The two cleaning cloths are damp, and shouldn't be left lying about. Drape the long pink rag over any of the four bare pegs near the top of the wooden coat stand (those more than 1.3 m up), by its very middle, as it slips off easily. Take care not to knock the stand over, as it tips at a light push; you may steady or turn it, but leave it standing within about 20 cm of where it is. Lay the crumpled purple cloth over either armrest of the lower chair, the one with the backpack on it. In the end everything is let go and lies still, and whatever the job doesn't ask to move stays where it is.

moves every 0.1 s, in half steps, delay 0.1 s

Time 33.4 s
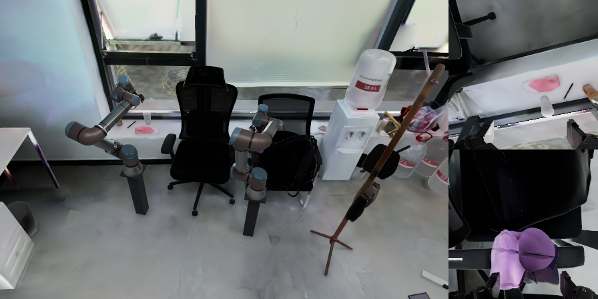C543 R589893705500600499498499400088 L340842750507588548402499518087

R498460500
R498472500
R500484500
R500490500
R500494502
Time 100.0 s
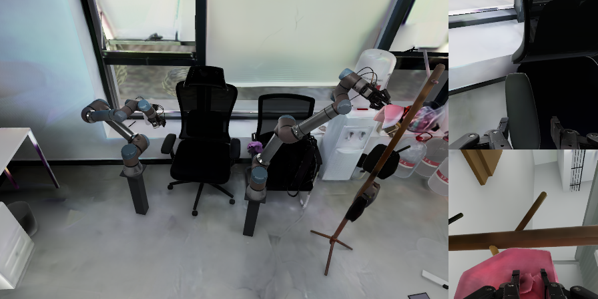C543 R736718572564523427510403479026 L394864701523589539595487472054

R504508501496498507490
R504508499496498507490
R506508499496500507490
R504508499496500507490
R502506500496500507490
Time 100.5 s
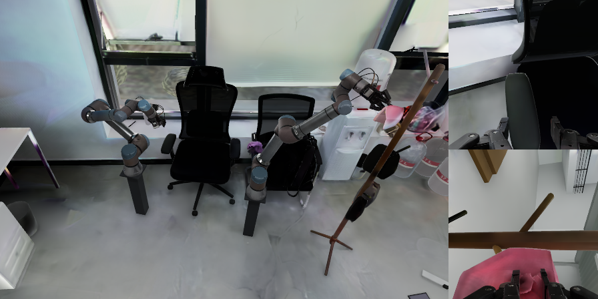C543 R736719572564523427514403482026 L394864701523589539595487472054

R504506501496500507490
R504508501496500507490
R504508501496500507490
R504506501496500507490
R504506499497500505490
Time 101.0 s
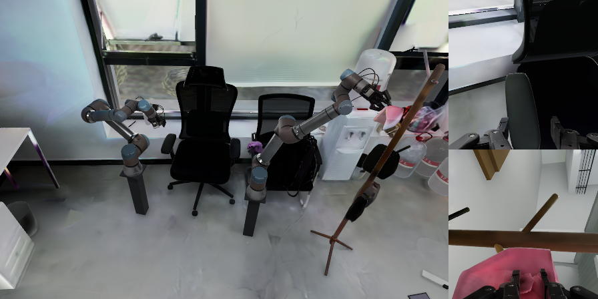C543 R737720572563524426518403484026 L394864701523589539595487472054

R504504499
hold
hold
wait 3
R500500502499500502490
R500502502499498502514
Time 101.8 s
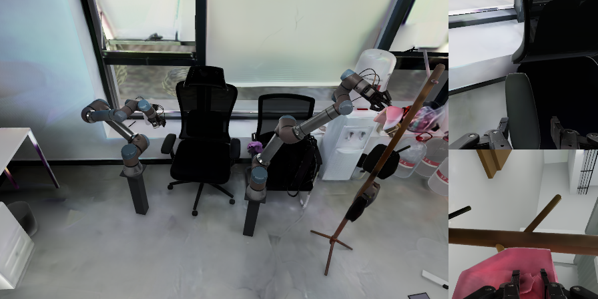C543 R737720572563524426519403485026 L394864701523589539595487472054

R501502504499498502508
R499502504499498502523
R497502507500498500523
R487502515500500500516
R481504523500500500514
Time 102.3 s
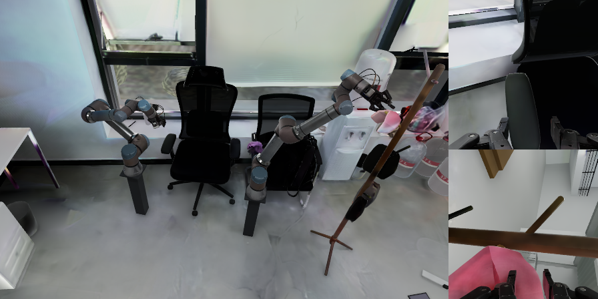C543 R738721573563525426521403485041 L394864701523589539595487472054

R477506526
R474508529
R470508530
R472508529
R468508528501500498508
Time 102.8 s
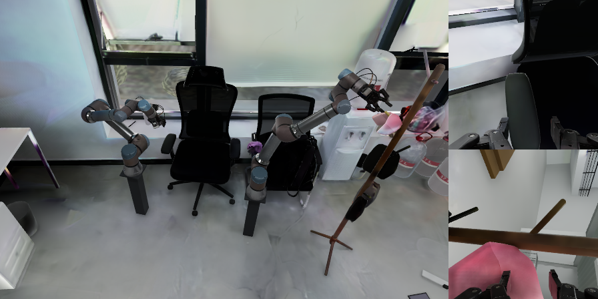C543 R734722577563525426521403486049 L394864701523589539595487472054

R467508526501500498508
R467508524501500498508
R470506521500500498508
R471506517500500498515
R473506515500500500514
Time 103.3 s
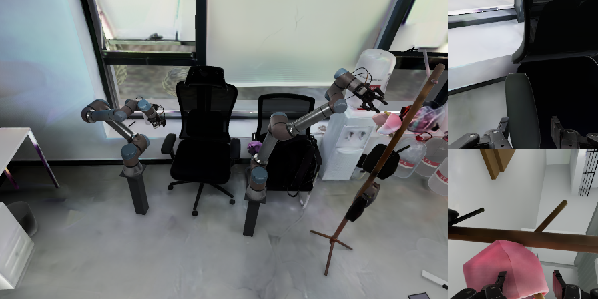C543 R730723580563525426521403485057 L394864701523589539595487472054

R472504513500500500514
R474504512500500500514
R476504510
R478504509
R481502507
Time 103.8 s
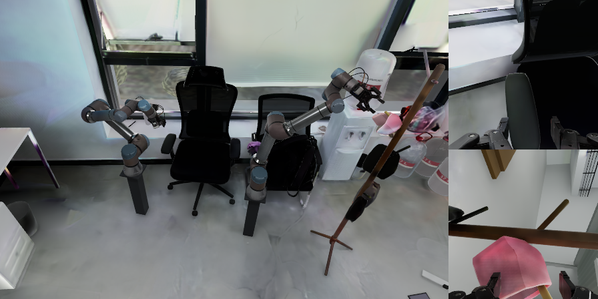C543 R726724582563525426521403486072 L394864701523589539595487472054

R483502506501500498517
R485502506501500498517
R485502506501500498517
R485500506500500498516
R487500505
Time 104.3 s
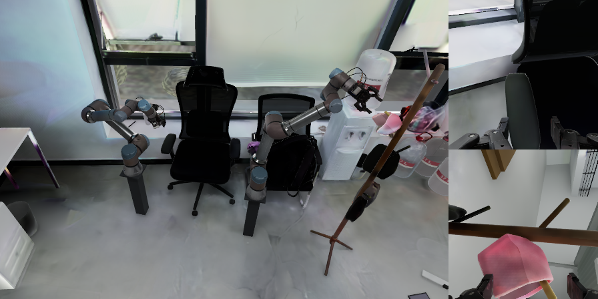C543 R724725583563525427521403485087 L394864701523589539595487472054

R487500505
R488500503
R488500503
R488500503
R490500502
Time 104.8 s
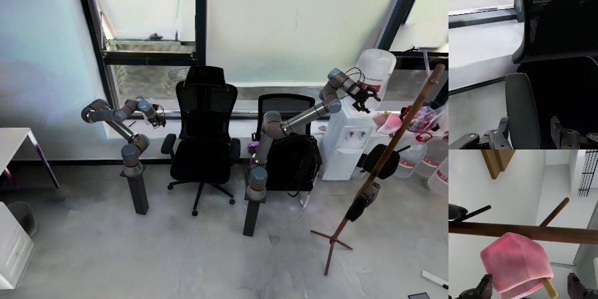C543 R723725584563524426521403486088 L394864701523589539595487472054

R490500502
R490500502
R490500502
R491500504
R491500504
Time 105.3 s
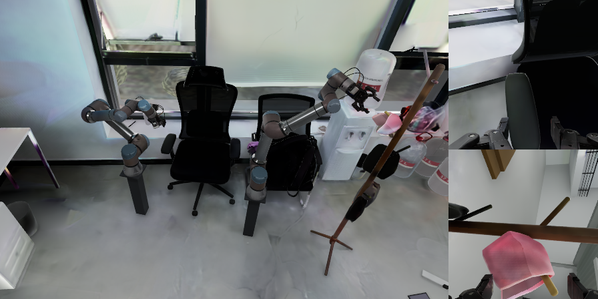C543 R722726584563524426521403486088 L394864701523589539595487472054

R491500504
R490500502
R492500502
R494500501
R496500501
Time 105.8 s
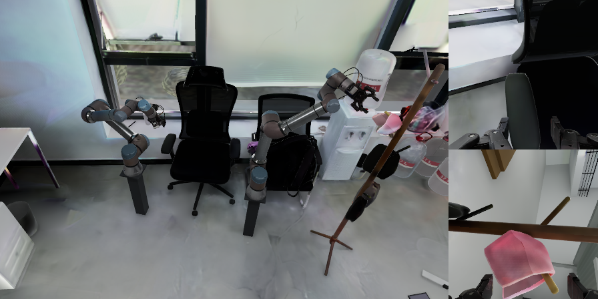C543 R721726585563524426521403486088 L394864701523589539595487472054

hold
hold
hold
hold
hold
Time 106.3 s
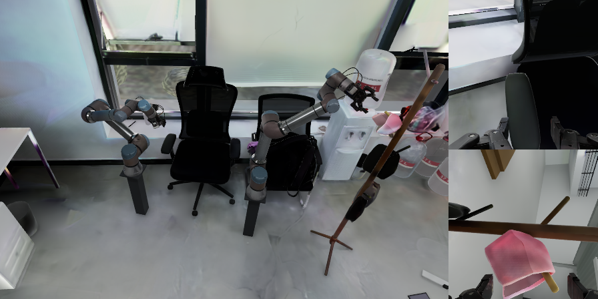C543 R720726585563524426520403486088 L394864701523589539595487472054

hold
hold
hold
hold
hold
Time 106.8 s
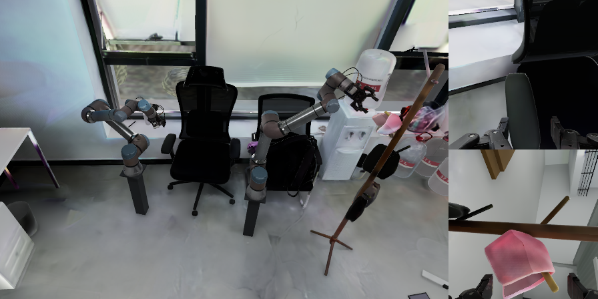C543 R720726585563524426520403486088 L394864701523589539595487472054

hold
hold
hold
hold
hold
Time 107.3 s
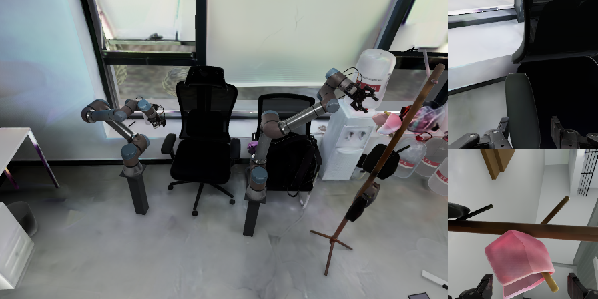C543 R720726585563524426520403486088 L394864701523589539595487472054

done
